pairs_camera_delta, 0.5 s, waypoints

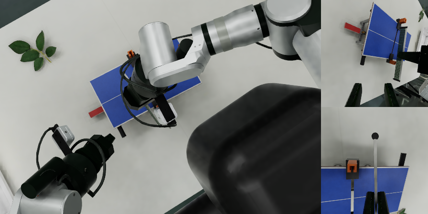R -49 -24 1033, -20 34 92, -79 50 -35, 3. L -134 94 973, 36 -40 84, 55 -64 -54, 33. Camera 1167, 0 -16 -99

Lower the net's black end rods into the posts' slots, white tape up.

R: position x=+2 y=-28 z=+3 rotation rx=+5.2 ry=+6.3 rz=+2.4 grip=-3 | L: position x=+0 y=+0 z=+0 rotation rx=+0.0 ry=-0.2 rz=+0.0 grip=+1
